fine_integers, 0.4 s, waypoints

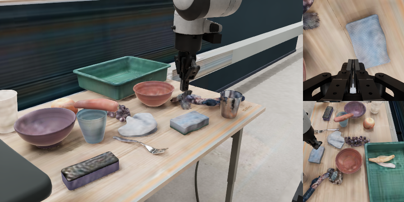R 430 -79 125, 3 2 -100, -84 54 -1, 2. Camera 23 597 409, 57 -72 -40, -79 -62 0
42977,-7876,12541,-14828,27290,57,228

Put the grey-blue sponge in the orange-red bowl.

41250,-7255,10052,-17334,25979,-60,5927
